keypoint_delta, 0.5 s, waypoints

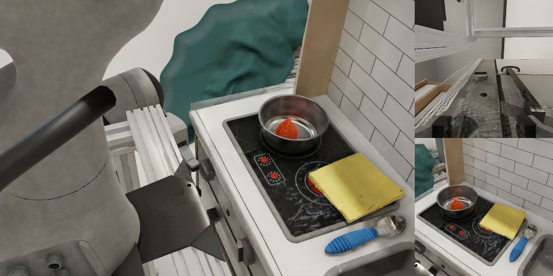R -25 606 511, 58 -10 -81, 4 99 -9, 58. Camera 521, 0 70 72, 100 0 0

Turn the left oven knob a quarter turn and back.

R499502509499495504501485498
